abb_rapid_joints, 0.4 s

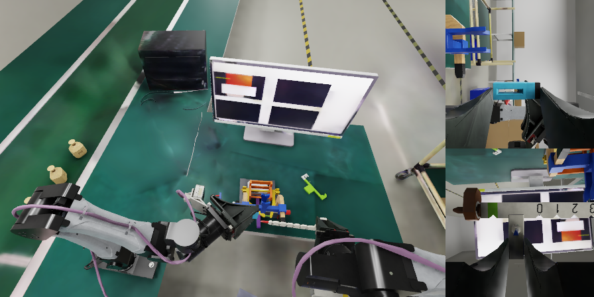R joints 93 92 91 -84 40 -91, 122 -121 270, 64 9 -76, -7 100 6, 16. L joints -86 72 29 41 -47 -90, 127 54 256, 78 -63 -1, 0 -2 100, 51. Camera -141 80 869, 60 11 -79, 18 -98 0
T_ROB_R: MoveAbsJ [92.9,92.1,90.8,-84.0,40.3,-91.3], vmax, fine, tool0;
T_ROB_R: g_MoveTo 15.9;
T_ROB_L: MoveAbsJ [-85.6,71.6,28.9,41.5,-46.7,-90.0], vmax, fine, tool0;
T_ROB_L: g_MoveTo 50.8;

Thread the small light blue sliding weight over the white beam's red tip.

T_ROB_R: MoveAbsJ [91.8,93.9,92.4,-84.2,46.3,-95.3], vmax, fine, tool0;
T_ROB_R: g_MoveTo 0.0;
T_ROB_L: MoveAbsJ [-85.5,71.8,29.2,41.5,-46.7,-90.0], vmax, fine, tool0;
T_ROB_L: g_MoveTo 8.4;
